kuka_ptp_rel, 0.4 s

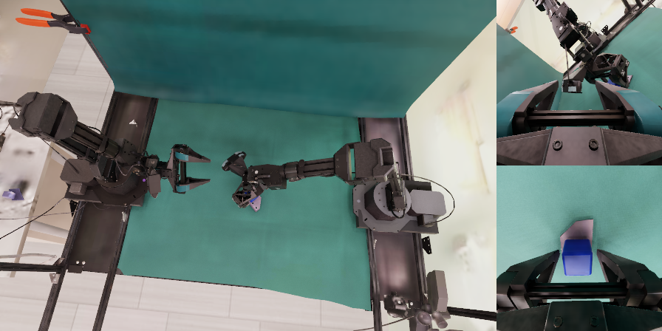R joints 0 31 1 0 58 45, -12 -8 25, 0 -1 -100, 72 -69 1, 60. L joints 0 -12 79 0 -67 45, 4 148 185, 2 -100 0, -70 -1 -71, 60. Camera -301 -4 1026, 37 2 -93, 10 -99 2

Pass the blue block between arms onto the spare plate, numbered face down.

R: PTP_REL {A1 0.01, A2 -1.44, A3 -0.58, A4 -0.02, A5 2.02, A6 0.06}
R: GRIP(61.0)
L: PTP_REL {A1 0.42, A2 -0.14, A3 -0.04, A4 0.45, A5 0.18, A6 -0.18}
L: GRIP(61.2)
